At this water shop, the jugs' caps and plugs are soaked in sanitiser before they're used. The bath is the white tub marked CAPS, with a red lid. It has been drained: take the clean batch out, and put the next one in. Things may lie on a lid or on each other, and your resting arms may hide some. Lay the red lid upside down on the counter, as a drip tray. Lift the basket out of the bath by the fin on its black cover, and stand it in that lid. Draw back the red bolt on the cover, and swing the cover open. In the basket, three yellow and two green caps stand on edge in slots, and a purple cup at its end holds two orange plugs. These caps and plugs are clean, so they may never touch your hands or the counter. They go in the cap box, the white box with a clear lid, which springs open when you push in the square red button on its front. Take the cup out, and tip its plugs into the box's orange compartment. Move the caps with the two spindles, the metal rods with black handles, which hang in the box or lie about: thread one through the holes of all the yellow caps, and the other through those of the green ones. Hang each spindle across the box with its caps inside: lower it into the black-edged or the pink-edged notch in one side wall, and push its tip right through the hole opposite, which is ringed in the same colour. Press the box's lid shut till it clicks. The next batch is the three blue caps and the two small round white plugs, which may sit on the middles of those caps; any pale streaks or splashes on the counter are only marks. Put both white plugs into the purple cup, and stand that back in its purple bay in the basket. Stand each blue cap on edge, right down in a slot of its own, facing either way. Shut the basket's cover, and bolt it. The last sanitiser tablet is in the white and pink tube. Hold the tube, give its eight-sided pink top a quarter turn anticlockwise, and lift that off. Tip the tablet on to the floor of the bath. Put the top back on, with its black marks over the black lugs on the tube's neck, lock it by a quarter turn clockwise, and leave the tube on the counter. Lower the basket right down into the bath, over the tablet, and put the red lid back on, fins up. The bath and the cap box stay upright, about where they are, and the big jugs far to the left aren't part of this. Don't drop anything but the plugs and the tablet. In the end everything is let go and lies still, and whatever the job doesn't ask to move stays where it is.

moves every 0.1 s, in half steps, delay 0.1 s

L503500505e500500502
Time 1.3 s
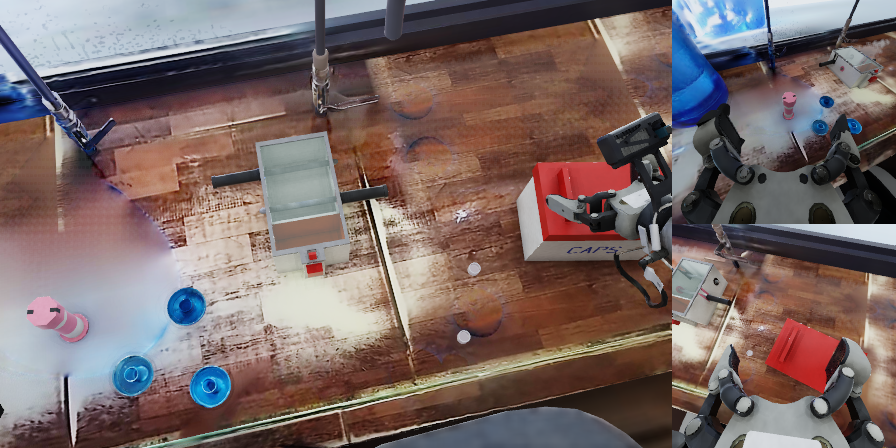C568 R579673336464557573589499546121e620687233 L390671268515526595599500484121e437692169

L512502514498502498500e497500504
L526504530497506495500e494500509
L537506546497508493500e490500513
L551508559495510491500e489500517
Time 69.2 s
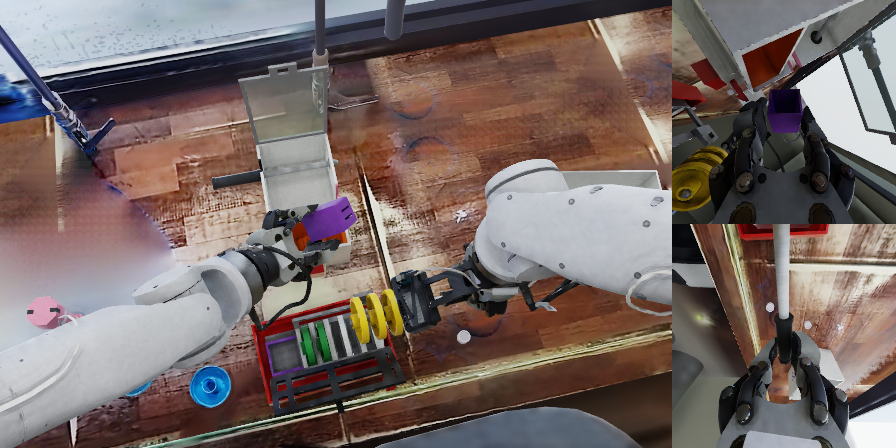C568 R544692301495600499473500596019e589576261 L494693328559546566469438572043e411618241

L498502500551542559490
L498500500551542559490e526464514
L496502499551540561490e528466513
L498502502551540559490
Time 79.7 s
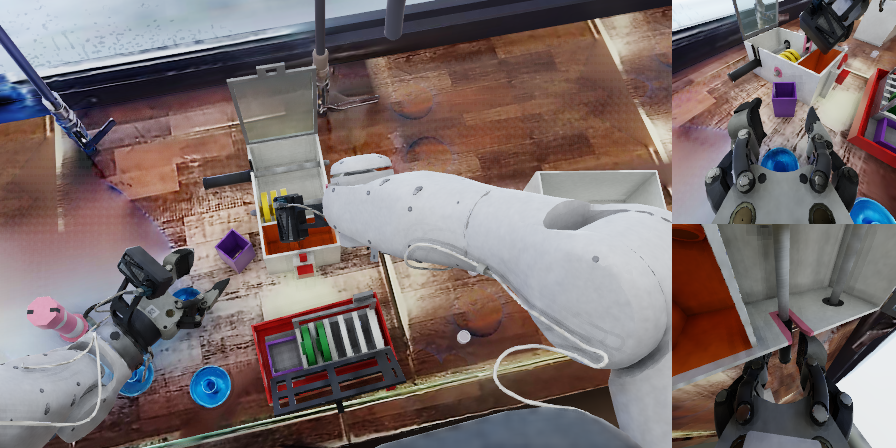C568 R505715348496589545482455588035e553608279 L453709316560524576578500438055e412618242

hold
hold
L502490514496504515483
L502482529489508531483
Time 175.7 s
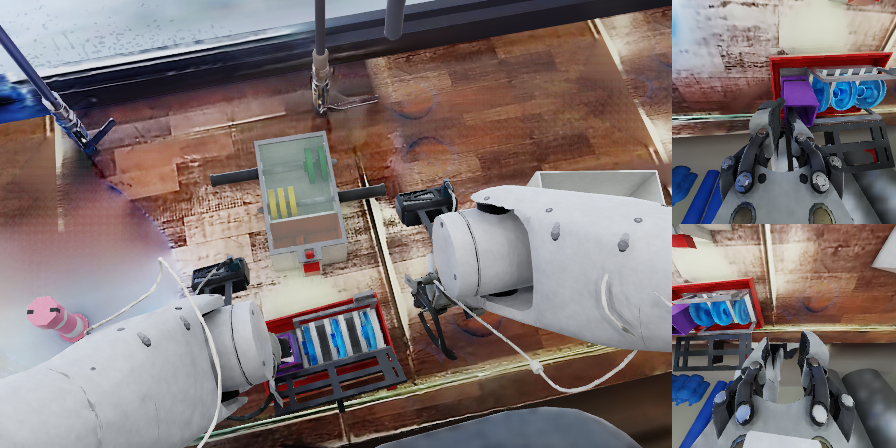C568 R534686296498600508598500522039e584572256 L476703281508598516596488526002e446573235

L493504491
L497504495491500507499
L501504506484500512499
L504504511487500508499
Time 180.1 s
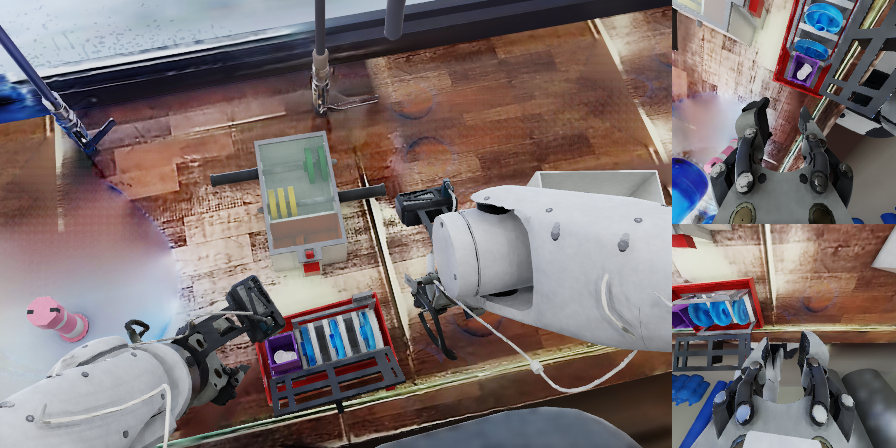C568 R534686296498600508598500522039e584572256 L467691280530588536553516417038e435566219

L490498484521522481500
L495498483519522481500
L495498483518524478500
L497498481518524478500
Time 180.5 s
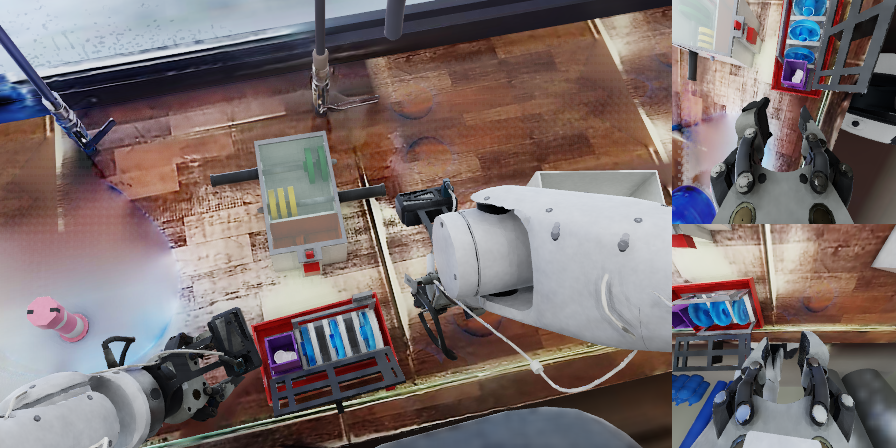C568 R534686296498600508598500522039e584572256 L467690276551575541538523410038e423572215

L495500481518522478500
L499500480518522477500
L504504476516520474500
L510506473516518474500
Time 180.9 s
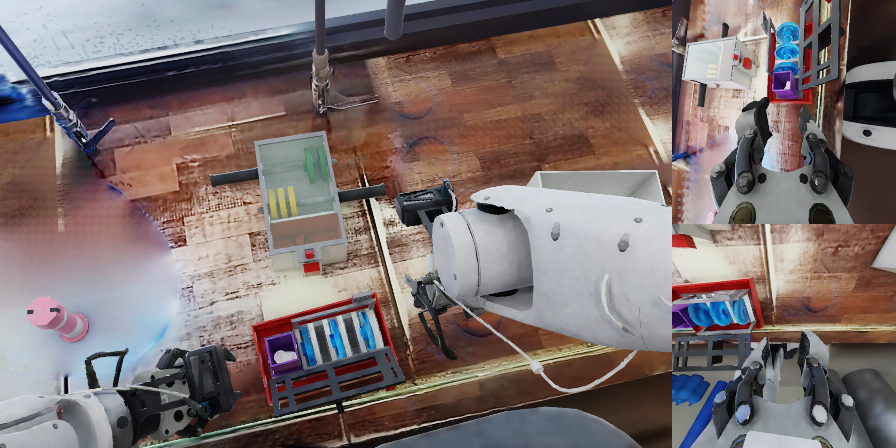C568 R534686296498600508598500522039e584572256 L469689272570559540527530408038e413579215

L517508468515514472500
L521510469512510474500
L516510476509506481500
L515508482506504485500
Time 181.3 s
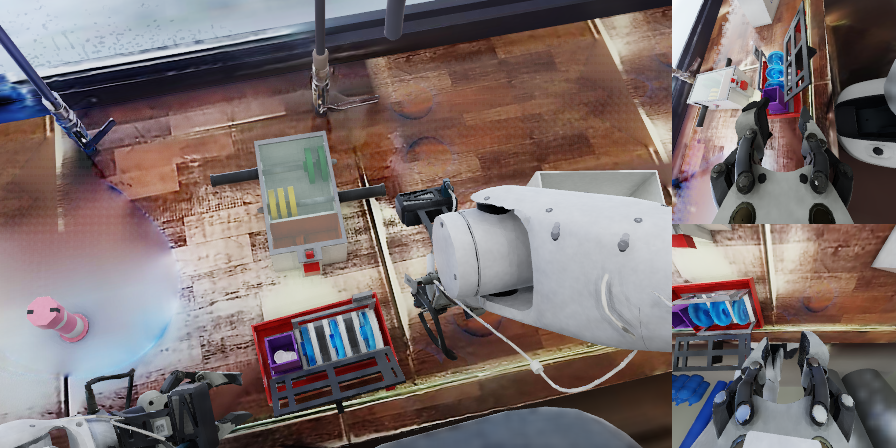C568 R534686296498600508598500522039e584572256 L472690266581545539525533409038e406588216

L514506486506504487500
L512506488506504491500
L509504491505502493500
L509502491503502492500
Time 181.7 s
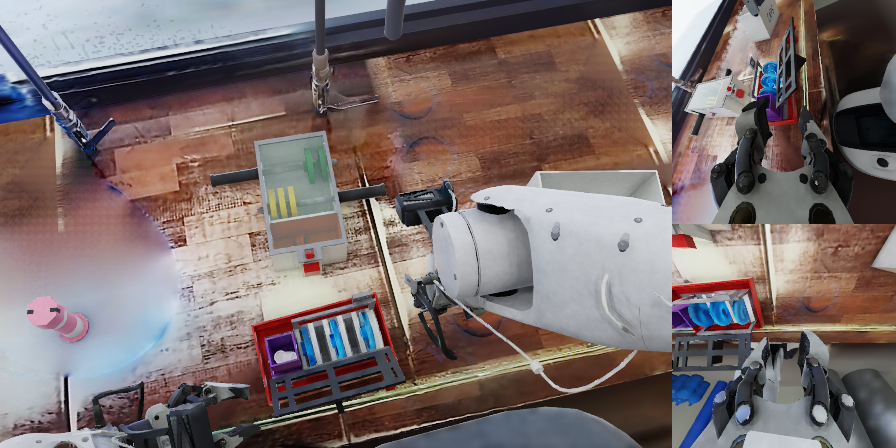C568 R534686296498600508598500522039e584572256 L475691263585537538525534410038e403594217

L507504491503502492500
L507504493505502493500
L507502493505502493500
L505502497
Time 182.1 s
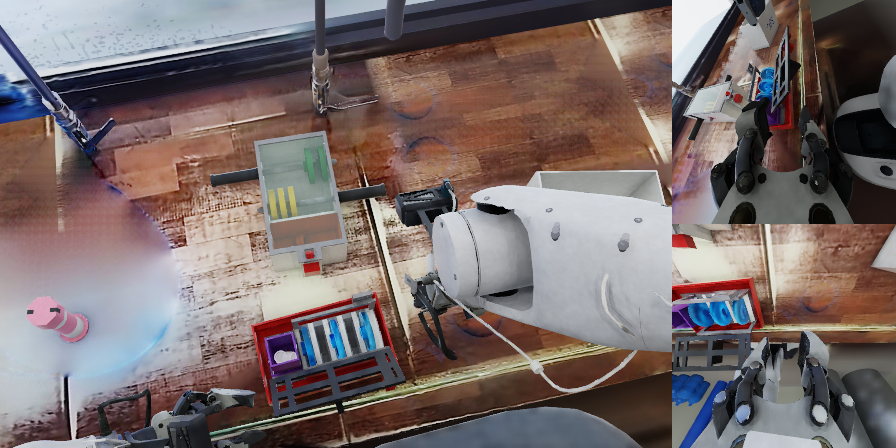C568 R534686296498600508598500522039e584572256 L477692262587532537526535410038e401597217

hold
hold
hold
hold
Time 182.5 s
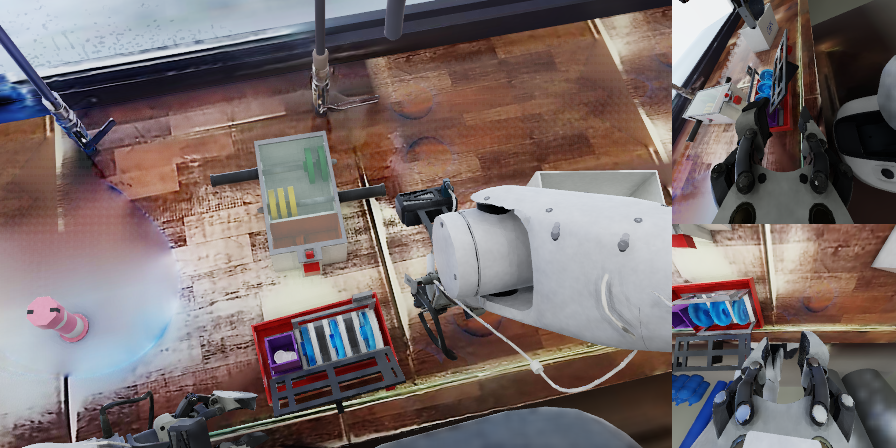C568 R534686296498600508598500522039e584572256 L477692262587531537526536410038e401598218

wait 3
L517500507
L535500512
L538498514494498497500
L532496517489498494500
L514490527479494491500
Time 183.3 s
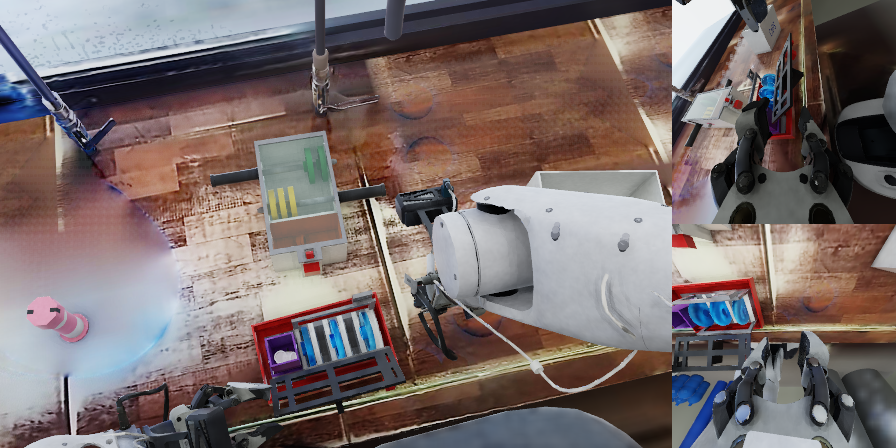C568 R534686296498600508598500522039e584572256 L483691266587531538529529409038e402599220

L498484538471490489500
L489488547470490487500
L486492552470490487500
L483506554475490490500
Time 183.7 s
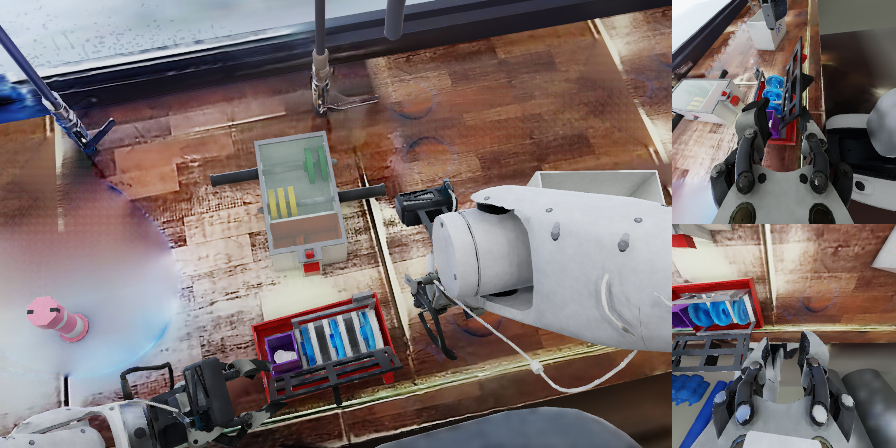C568 R534686296498600508598500522039e584572256 L481689273588531537537508407038e403599222

L485516554483494493500
L489522545490498496500
L492520537
L494516525
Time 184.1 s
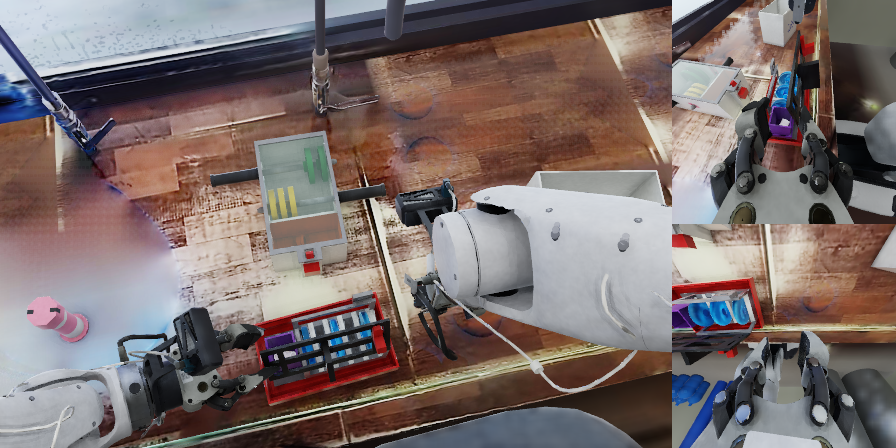C568 R534686296498600508598500522039e584572256 L479692283587531538540500408038e404602227

L495514521
L495512519
L497510520
L496500515
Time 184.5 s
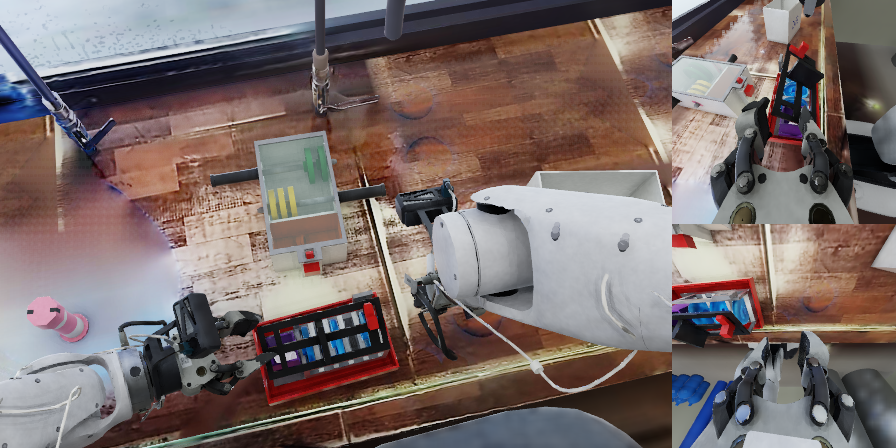C568 R534686296498600508598500522039e584572256 L477695287587531538540500408038e405604230

L496490512
L495468505
L492452501
R477500490502498500500 L467466503489488506520
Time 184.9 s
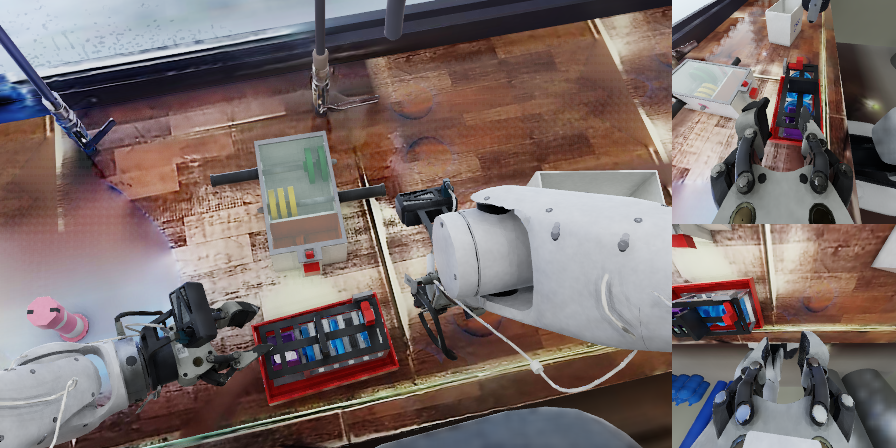C568 R534686296498600508598500522039e583572256 L477689288588531537539500408038e406601228

R456500483502496500500 L442488505477478515520
R445502477500494500500 L433494503473474516513
R444504481500494500500 L434494506473474516500
R450510484500494498500 L434494506473474516500
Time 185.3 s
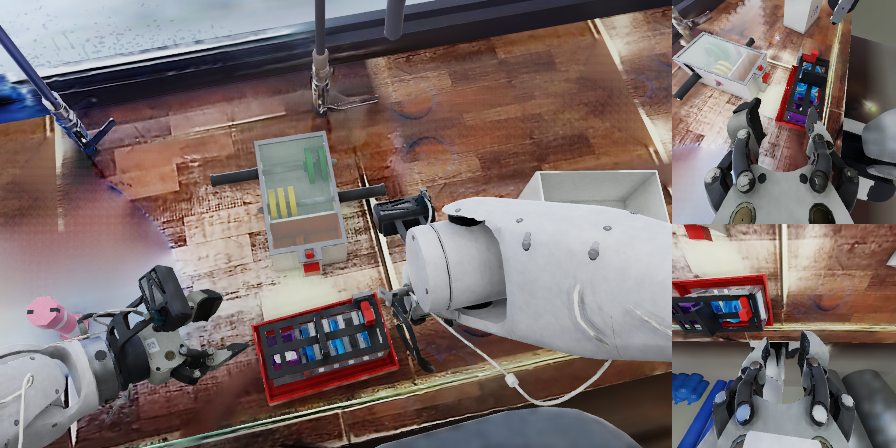C568 R523686292498600508597500525039e577572257 L462688290575549545557487419057e408590221

R458516485 L435494504475476518500
R471532489502496500500 L435496504473476518500
R481542493 L435496504473476518500
R493530493 L433496503473476518500
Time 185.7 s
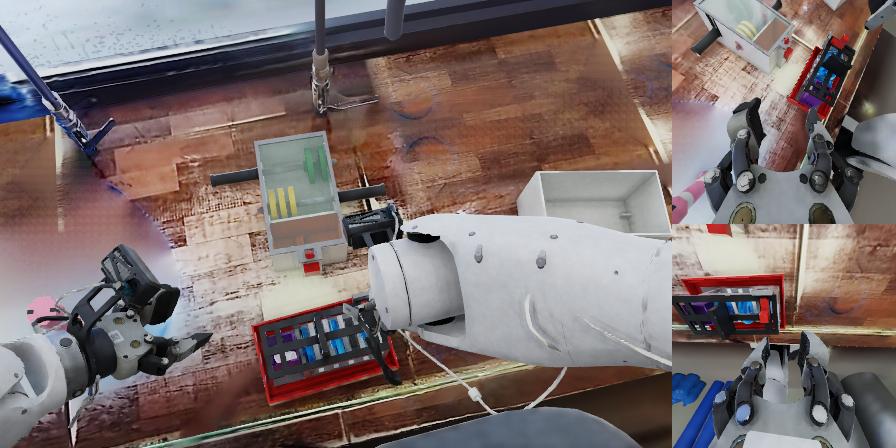C568 R518691291498600509596500526039e573574259 L449687291560566546572480434057e414580218

R497512495 L430494505473474518500
L430496505473474518500
L431496503475476518500
L431496503475476518500
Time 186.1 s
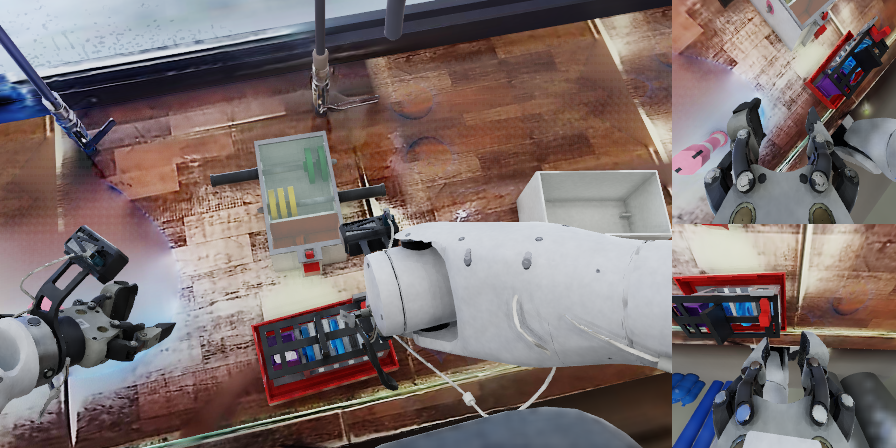C568 R518692290498600508596500526040e572575261 L438687292545579542584478450057e423574220

L430494505473476518500
L430494505473476518500
L430496505473476518500
L433498503473474518500
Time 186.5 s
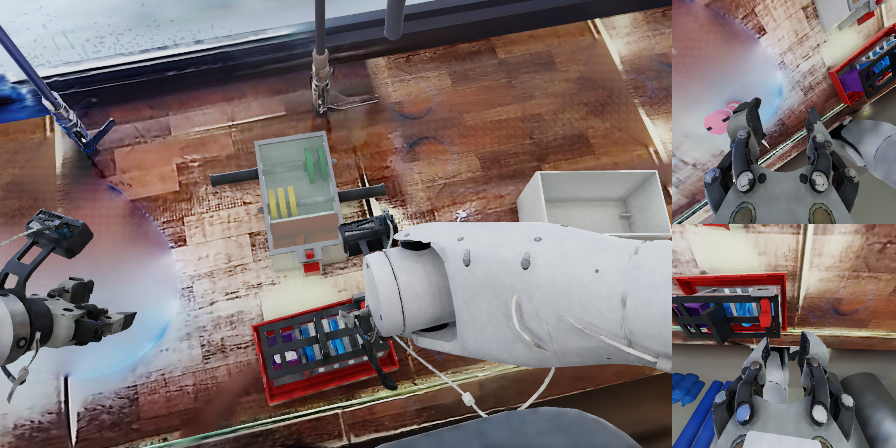C568 R518692290498600508596500527040e571575261 L422686293526592530595481474057e431572225

L432496505473474518500e516508525
L430496505473476518500e508514526
L436494508473476514500
L436496506473476516500
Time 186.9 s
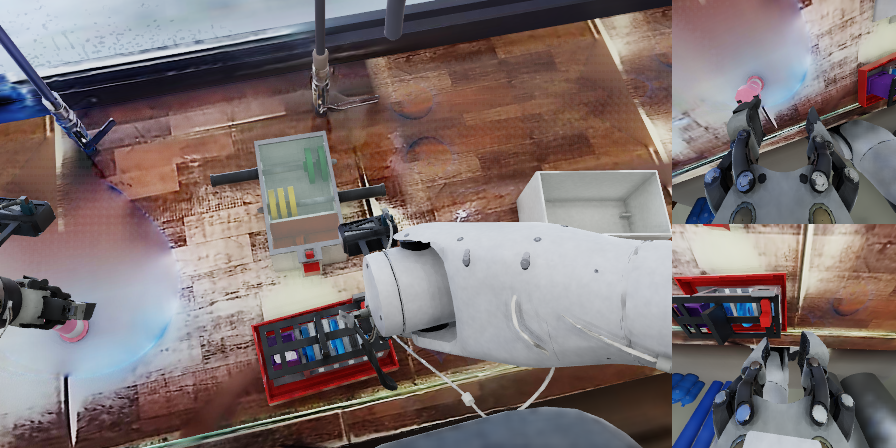C568 R518692290498600508596500527040e571575261 L410685293513598517599488492057e434574230

L438498506475476516500
L461500504486486510500
L471512504489490508500
L470522499487490508500
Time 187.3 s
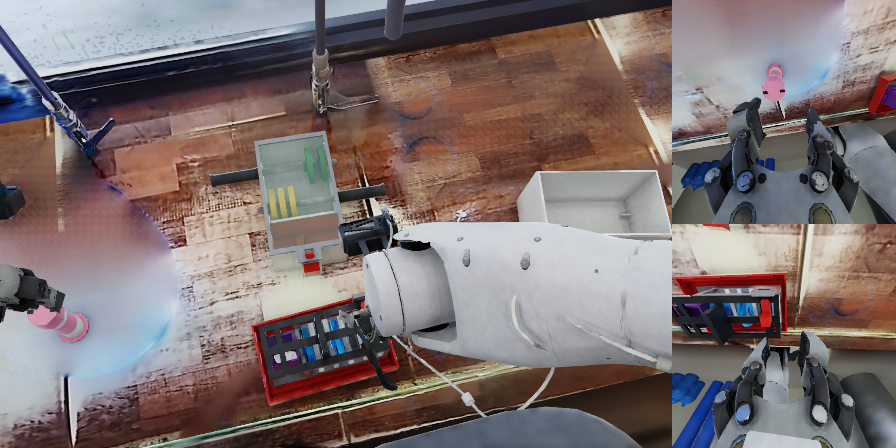C568 R518692290498600508596500527040e571575261 L400686294503600504600497506057e435579237

L478520501491492505500
L490520500496496501500
L494520499
L496520497
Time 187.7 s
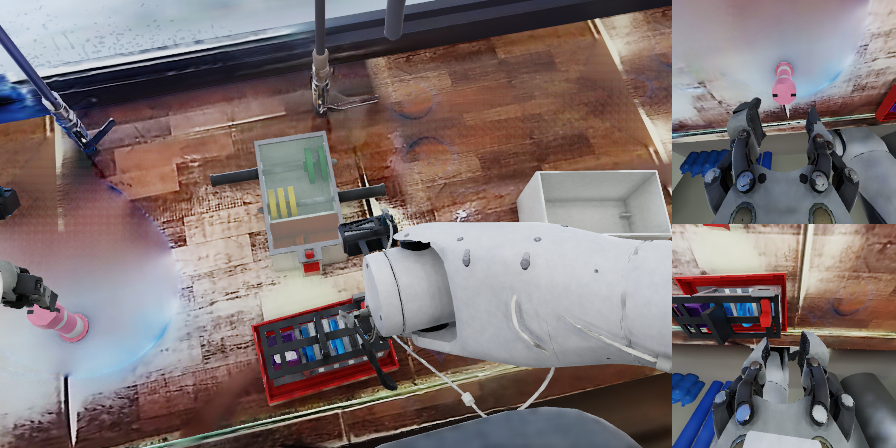C568 R518692290498600508596500527040e571575261 L398690294501600501600499509057e434582240

L498516498498498502500
L498514500
L500512500
L500512502
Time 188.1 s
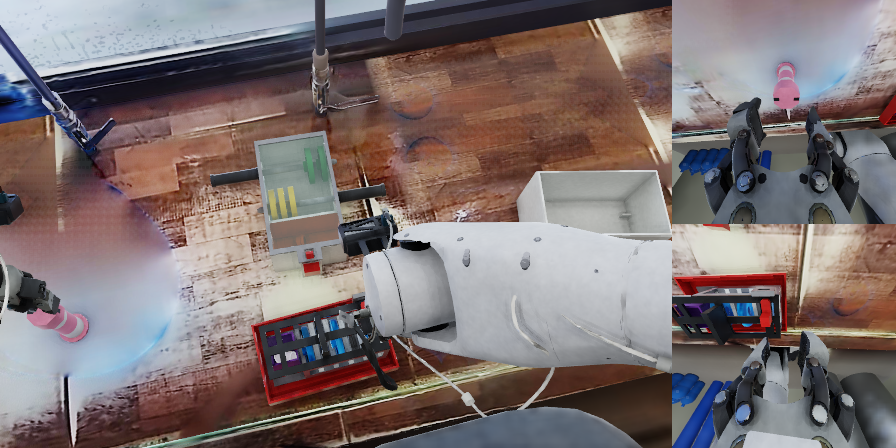C568 R518692290498600508596500527040e571575261 L398693294500600500600500510057e434584241

L500512500
L500510500
L500504500
hold
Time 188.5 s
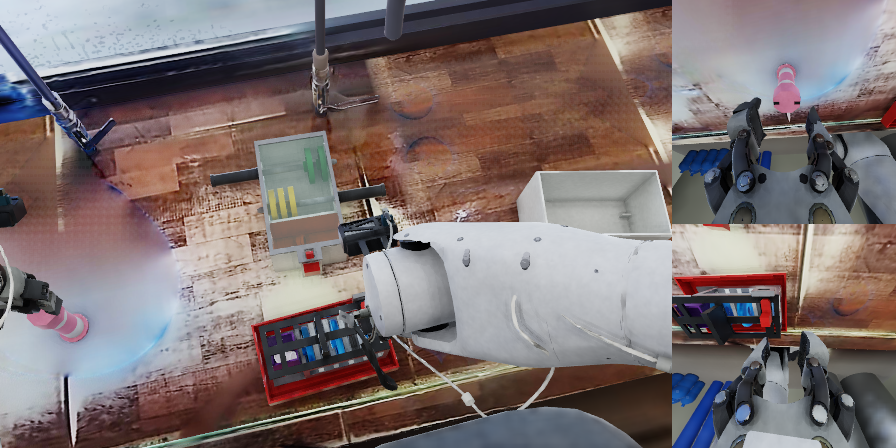C568 R518692290498600508596500527040e571575261 L398695294500600500600500510057e434586242

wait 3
R498508498 L502522500
R496516497 L504546501500498500500
R497522495 L504540499
R499522496 L502522498
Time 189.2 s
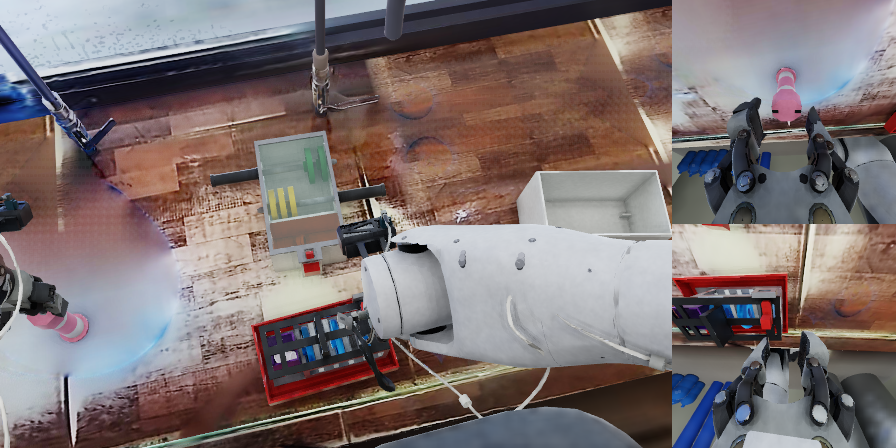C568 R517695290497600509596500527040e570576262 L398701294500600500599500510057e433587243

R499514506 L500506502500500500460
R497506516 L502502500500500500460
R497502520 L502500500500500500460
R497502518 L502500500500500500460
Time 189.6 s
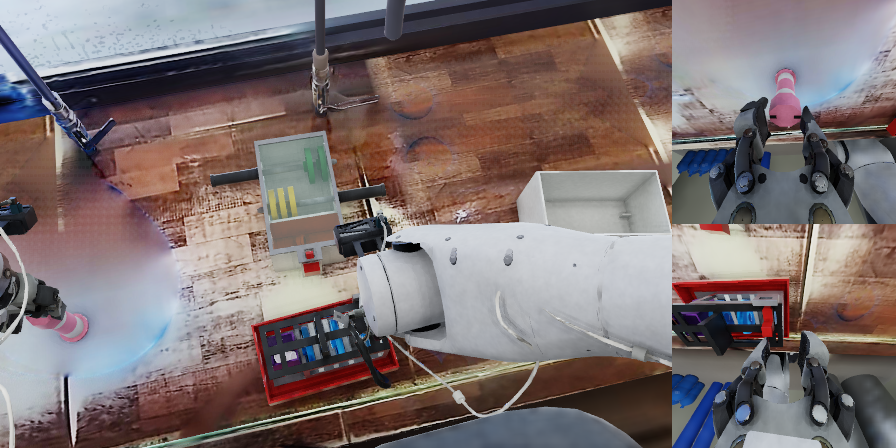C568 R516696292497600509596500527040e569578263 L398701294500600500599500510041e433589244

R499500518 L502500500500500500460
R499500520 L502500500500500500460
R500500512
R501502504
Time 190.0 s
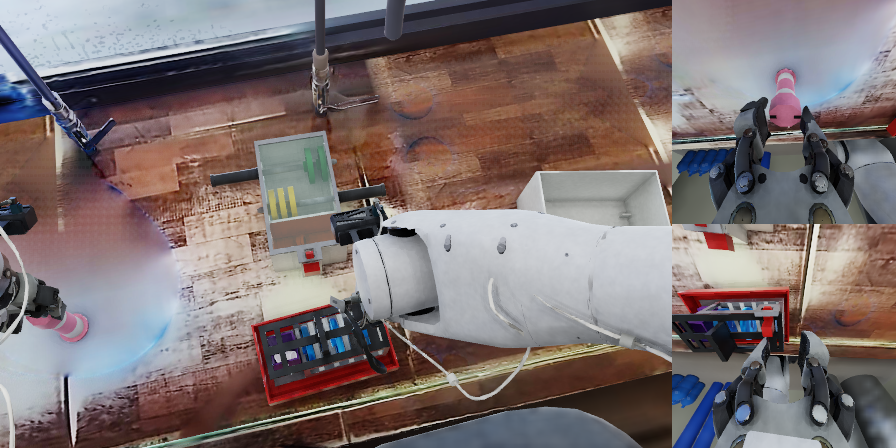C568 R515696296497600509596500527040e568578264 L398701294500600500599500510041e433589244

R505488497
R505474495
R505478497
R502480498
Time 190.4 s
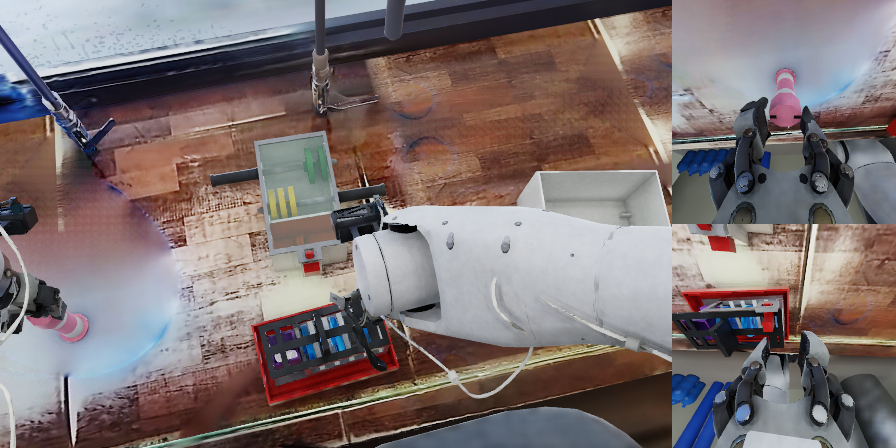C568 R515693295497600509596500527040e569577263 L398701294500600500599500510041e433589244

R503480496
R502478498
R502480498
R502484498
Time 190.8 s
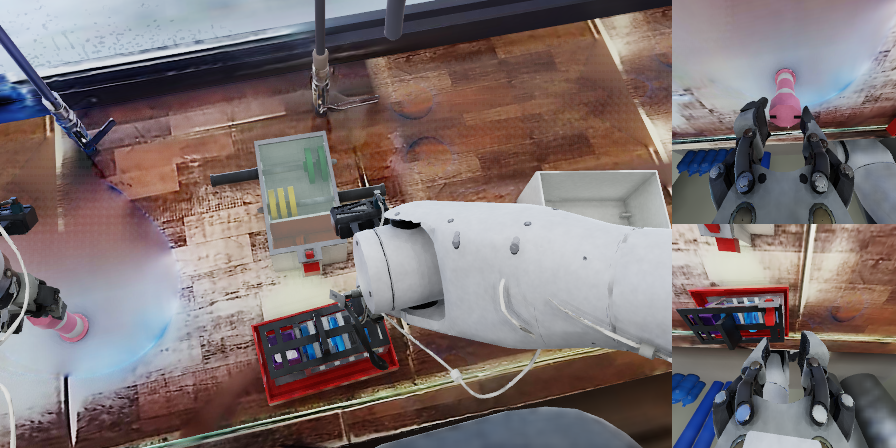C568 R515690295497600509596500527040e570576261 L398701294500600500599500510041e433589244

R502486498
R504486499
R502486500
R502488500
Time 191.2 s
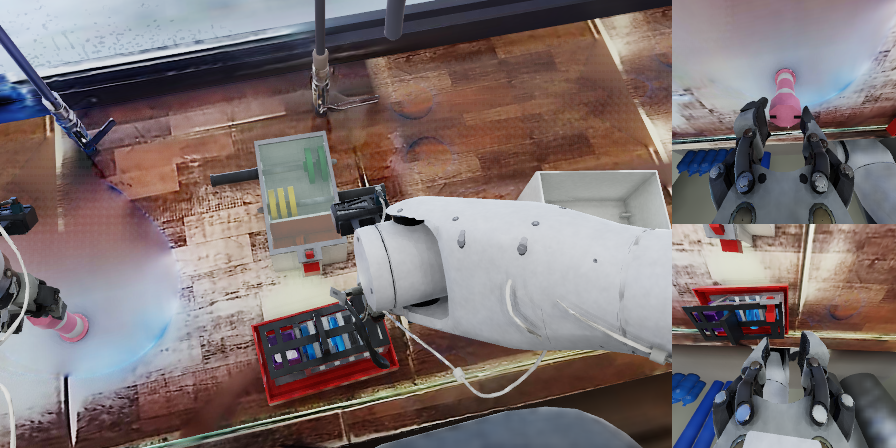C568 R516687295497600509596500527040e571575260 L398701294500600500599500510041e433589244

R502492500
R502496498
hold
hold
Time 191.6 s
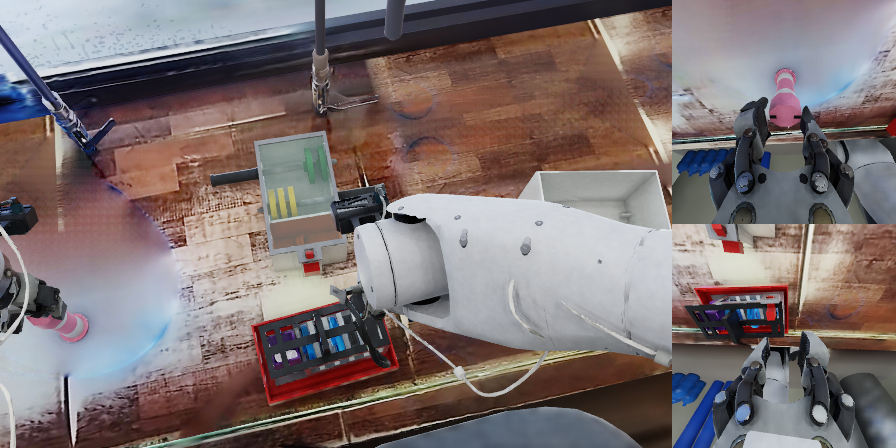C568 R515687295497600509596500527040e571574259 L398701294500600500599500510041e433588243

hold
R505496507506486501516 L500472500
R506494515512472500516 L500446500
R507494517516468501510 L515438506504502499490
R507494517516468501500 L531446507507504495490
